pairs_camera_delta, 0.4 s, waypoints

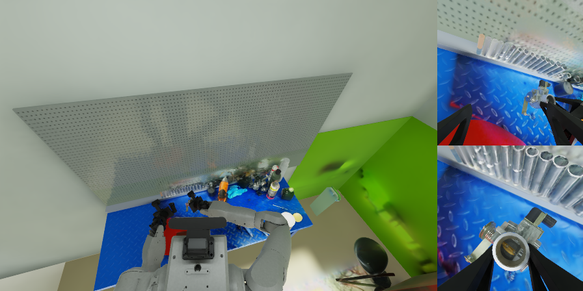R -195 424 1278, -51 13 85, 72 -47 51, 39. L -337 409 1136, -4 -15 99, 86 -50 -4, 89. Camera 1318, 2 -70 -72

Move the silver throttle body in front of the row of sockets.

R: position x=-31 y=-3 z=+17 rotation rx=+0.1 ry=-1.4 rz=-1.4 grip=-39 | L: position x=+0 y=+2 z=+2
